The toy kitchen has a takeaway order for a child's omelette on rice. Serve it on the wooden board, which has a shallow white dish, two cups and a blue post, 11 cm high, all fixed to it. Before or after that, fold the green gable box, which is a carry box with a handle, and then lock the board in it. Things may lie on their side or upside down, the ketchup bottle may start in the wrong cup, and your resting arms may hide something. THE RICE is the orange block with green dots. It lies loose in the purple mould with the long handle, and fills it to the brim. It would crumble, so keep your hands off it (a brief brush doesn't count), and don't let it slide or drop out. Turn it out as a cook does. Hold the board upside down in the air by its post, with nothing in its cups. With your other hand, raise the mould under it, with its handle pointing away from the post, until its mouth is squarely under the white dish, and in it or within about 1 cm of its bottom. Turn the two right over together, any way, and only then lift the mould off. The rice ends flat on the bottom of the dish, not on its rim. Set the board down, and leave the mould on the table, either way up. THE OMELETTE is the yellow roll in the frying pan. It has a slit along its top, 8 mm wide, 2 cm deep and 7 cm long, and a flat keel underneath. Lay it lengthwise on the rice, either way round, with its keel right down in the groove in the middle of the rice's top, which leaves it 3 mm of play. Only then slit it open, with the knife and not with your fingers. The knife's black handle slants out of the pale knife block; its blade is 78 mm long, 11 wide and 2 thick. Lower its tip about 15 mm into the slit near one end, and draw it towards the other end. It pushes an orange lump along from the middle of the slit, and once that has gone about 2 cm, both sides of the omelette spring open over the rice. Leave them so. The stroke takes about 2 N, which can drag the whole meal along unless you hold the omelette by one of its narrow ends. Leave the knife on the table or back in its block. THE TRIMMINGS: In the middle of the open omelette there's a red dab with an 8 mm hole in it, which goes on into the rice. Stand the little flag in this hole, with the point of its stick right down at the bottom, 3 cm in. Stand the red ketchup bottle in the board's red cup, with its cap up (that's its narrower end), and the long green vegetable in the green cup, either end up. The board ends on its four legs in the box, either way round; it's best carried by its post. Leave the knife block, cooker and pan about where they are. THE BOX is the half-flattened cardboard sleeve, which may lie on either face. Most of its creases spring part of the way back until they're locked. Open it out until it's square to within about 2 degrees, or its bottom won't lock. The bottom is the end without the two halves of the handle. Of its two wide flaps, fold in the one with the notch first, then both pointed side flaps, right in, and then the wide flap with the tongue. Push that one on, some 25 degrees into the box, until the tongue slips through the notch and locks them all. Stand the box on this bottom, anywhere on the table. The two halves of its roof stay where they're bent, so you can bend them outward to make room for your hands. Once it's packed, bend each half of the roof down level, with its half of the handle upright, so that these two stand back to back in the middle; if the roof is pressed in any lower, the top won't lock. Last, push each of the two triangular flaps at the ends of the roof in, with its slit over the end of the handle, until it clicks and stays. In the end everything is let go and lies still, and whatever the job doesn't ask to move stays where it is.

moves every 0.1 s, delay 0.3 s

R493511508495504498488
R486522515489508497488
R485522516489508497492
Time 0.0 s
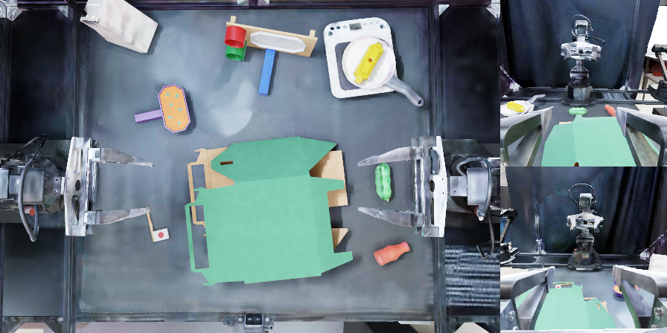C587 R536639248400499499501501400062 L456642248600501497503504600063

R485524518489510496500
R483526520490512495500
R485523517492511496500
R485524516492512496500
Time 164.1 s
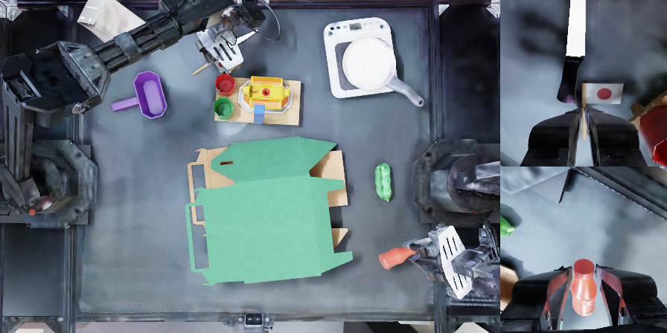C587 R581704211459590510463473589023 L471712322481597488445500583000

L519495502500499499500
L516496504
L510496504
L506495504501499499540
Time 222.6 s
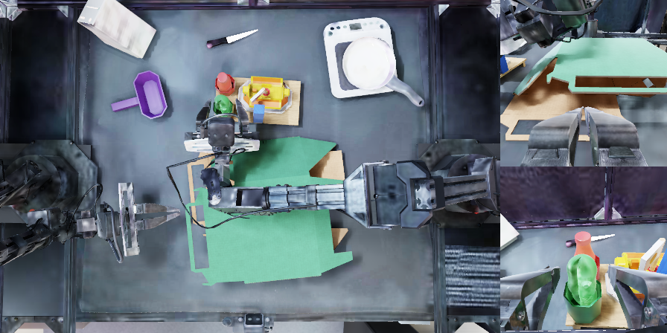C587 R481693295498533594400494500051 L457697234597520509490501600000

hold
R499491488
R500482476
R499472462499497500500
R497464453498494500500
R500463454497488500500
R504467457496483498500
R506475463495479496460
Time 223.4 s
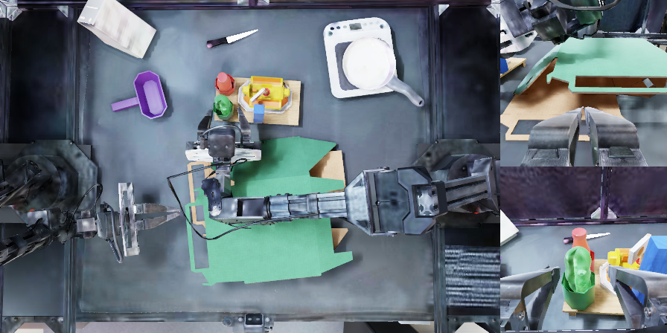C587 R482689286498533594400497499051 L457697234597520509490501600000

R506480467495478496460
R507484469495478496462
R507485469495478495481
R507486469495478495500
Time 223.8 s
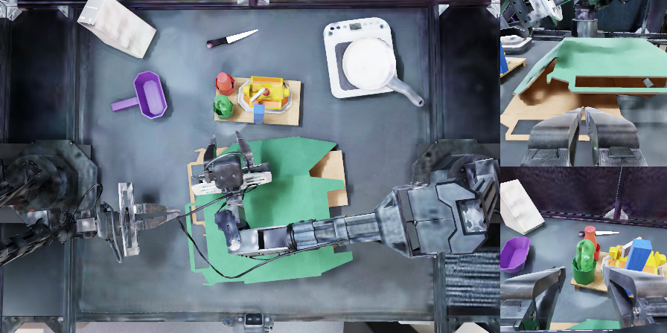C587 R483682274482538591402500480029 L457697234597520509490501600000

R507488470495478495500
R507489471495478496500
R507490472495478496500
R508493472495478495500
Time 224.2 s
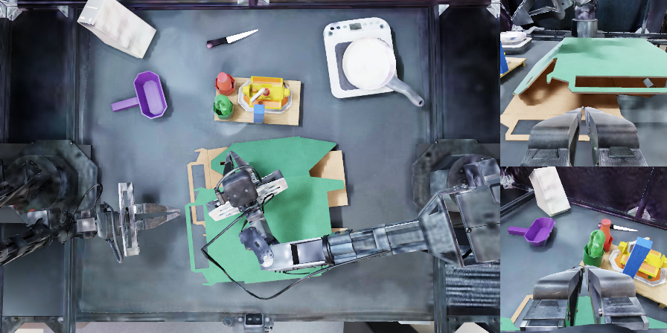C587 R485678264462545581410505456000 L457697234597520509490501600000

R508493471495478495500
R508494471495478495500
R508495471495477495500
R508497472495477495500
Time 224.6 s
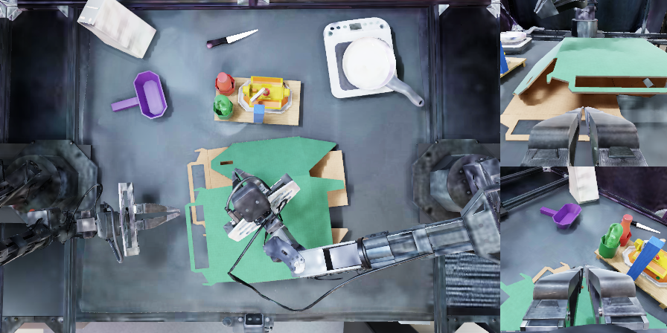C587 R487676254445553564427507432000 L457697234597520509490501600000

R508497472495478495500
R509499472495478495500
R509500472494478495500
R509501473494479495500
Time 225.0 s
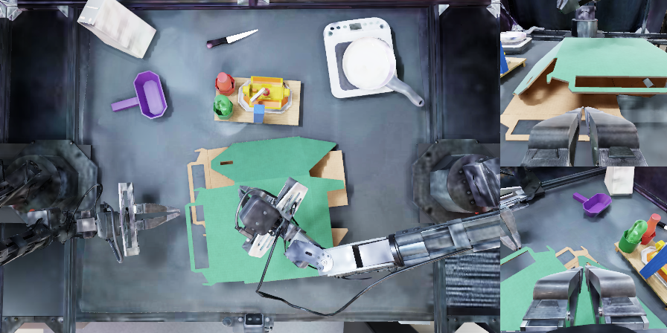C587 R490675246435559548446508416000 L457697234597520509490501600000

R509502474494479495500
R508503477494480495500
R508504478494480495500
R507507479493482495500
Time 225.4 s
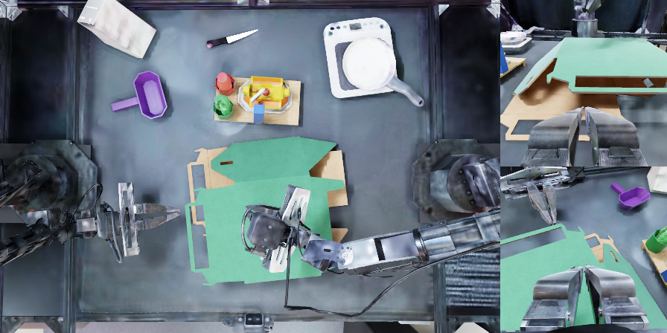C587 R492675236429566526471507404000 L457697234597520509490501600000

R507510479493483495500
R504508487494490497500
R502509492495495499500
R501511496496498500500
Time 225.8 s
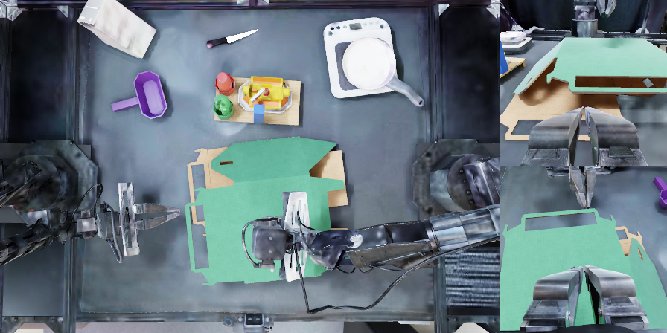C587 R496678227431573502500504400000 L457697234597520509490501600000

R500512497497498500500
R500513497
R499514498499498499500
R500514499
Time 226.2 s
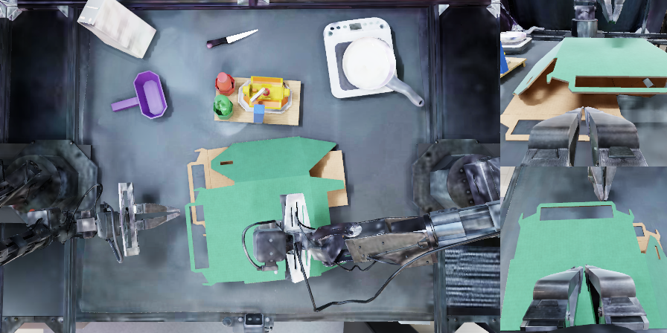C587 R496680225432573496505500400000 L457697234597520509490501600000

R500513498499498499500
R500513499
R500512500
R499509500
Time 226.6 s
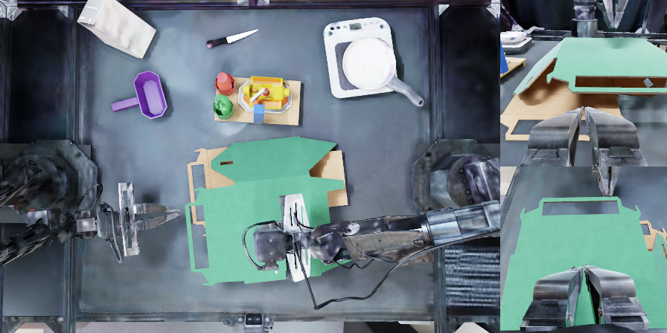C587 R497683224432574494508499400000 L457697234597520509490501600000

R499507500
R500507500
R499506500
R499505500
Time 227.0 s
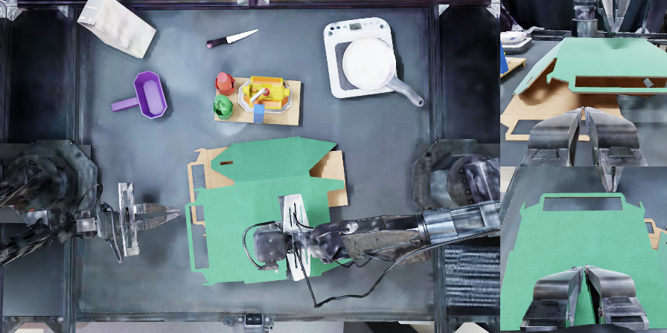C587 R497685224433574494509499400000 L457697234597520509490501600000

R500504501
R500503501
hold
hold
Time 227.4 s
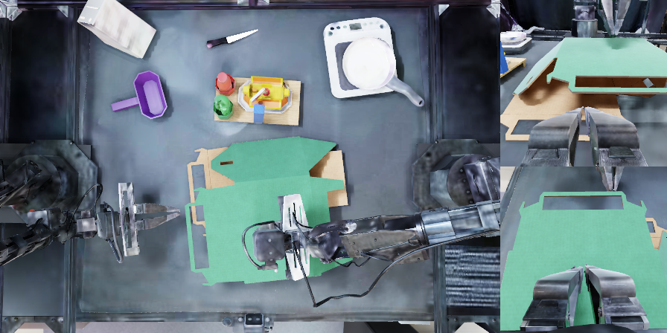C587 R497686224433574493508499400000 L457697234597520509490501600000

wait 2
R500508499500499500500 L505500500
R499517499 L510500500
R500518499 L514499502
R500514500 L516497502
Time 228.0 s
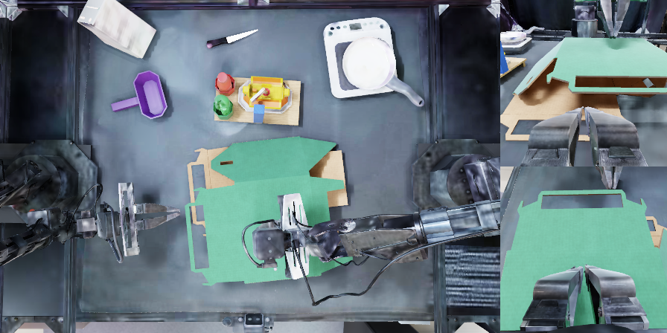C587 R497687224433574493508498400000 L457697234597521509491501600000

R500508500 L517495501
R500506500 L517495500
R500504500 L512487499
R501503500 L507481498
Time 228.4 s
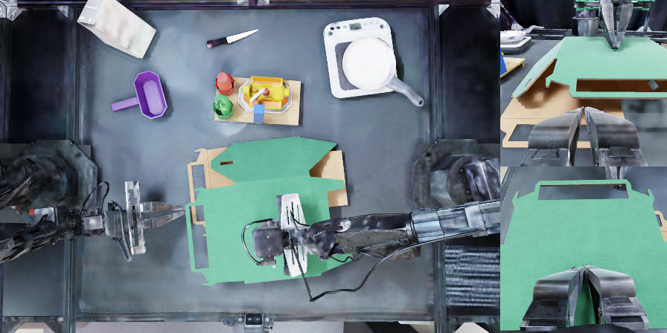C587 R496692224433574493509498400000 L461697235597522510490500600000

R502503500 L504475498
R501502501 L504475499
R501502501 L504476500
R501502501 L506477501
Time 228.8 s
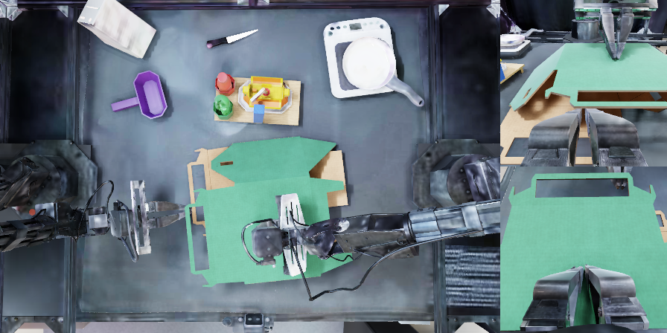C587 R496693224433574493509498400000 L464692235597521509491500600000

R501502501 L509476500
L511476500
L514477500
L516478501
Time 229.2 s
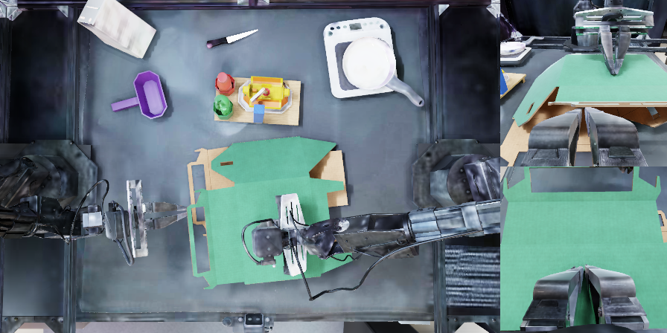C587 R496693224433574493509498400000 L464686235597522509491500600000

L519480501
L522481500
L523485500
L525488499
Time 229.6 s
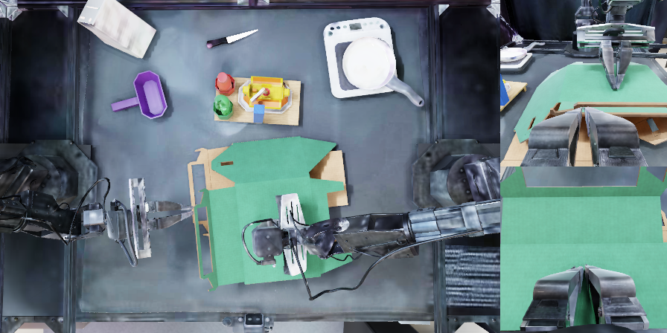C587 R496693224433574493509498400000 L469680236597522510490501599000

L518491499
L511494497
L496493507
L485492518
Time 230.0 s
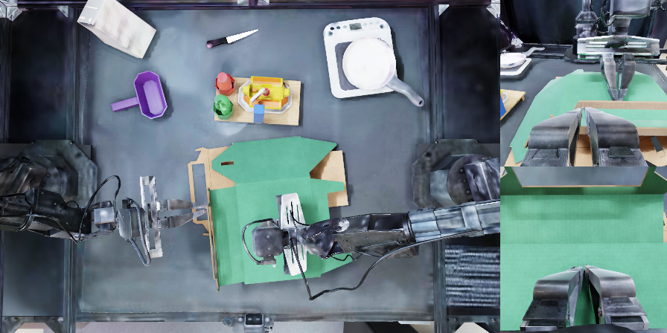C587 R496694224433574493509498400000 L475677237597522510490501599000

L485492519
L486491524500498498500
L487489528500498497500
L488488530499497497500
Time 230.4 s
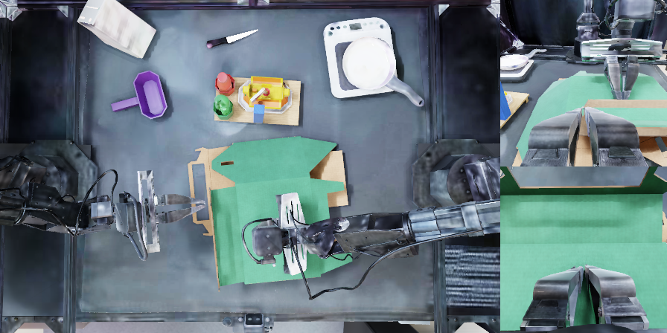C587 R496694224433574493509499400000 L471675242597521510490501599000

L490484532499494495500
L492479530500492493500
L493475532499490492500
L496482521499494494500
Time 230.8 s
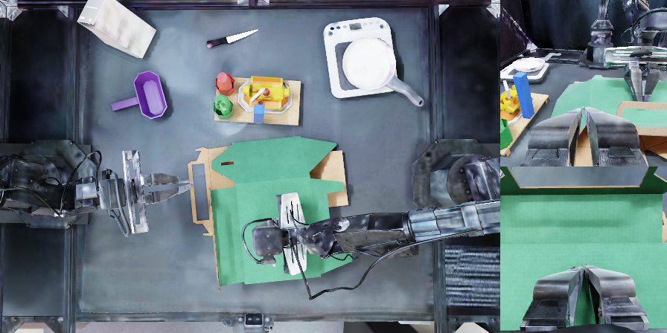C587 R496694224433574493509499400000 L467672252597518514485502599000

L497483524501493495530
L497482528502491494530
L496479534502488493521
L499479534508488494500
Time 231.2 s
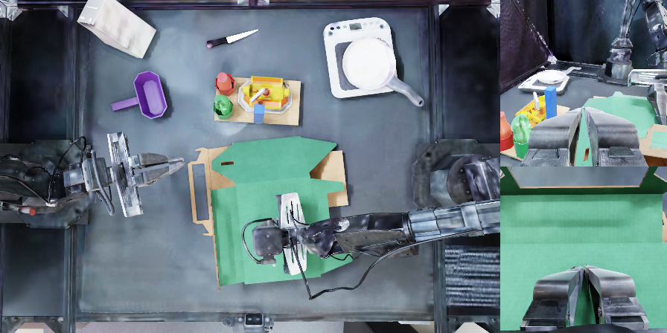C587 R496694224433574493509499400000 L464665260597511523476505597004

L501479534514488495500
L505485529519489498500
L508489523521490500500
L511496515522493502500
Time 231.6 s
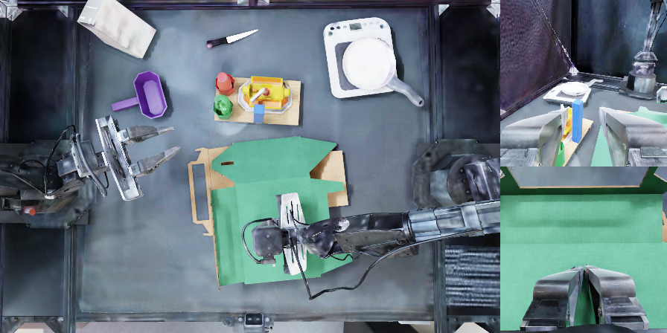C587 R496694224433574493509499400000 L462660273592502538462500593029

L513500511521494504500
L514506505521496505500
L515509500521498506500
L517512493521500507500
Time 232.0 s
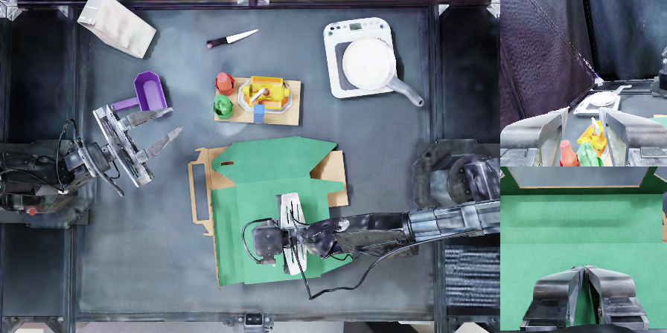C587 R496694224433574493509499400000 L464660280588495546454475585029

L518516488521501508500
L519521481520503508500
L519525477519505508500
L519527473515507508500
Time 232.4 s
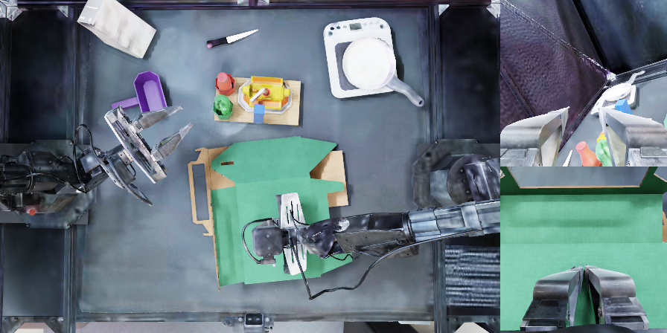C587 R496694224433574493509499400000 L468665279588493547456449574029

L518527472512508507500
L516523474509507506500
L514523473506507505500
L514524470503508506500
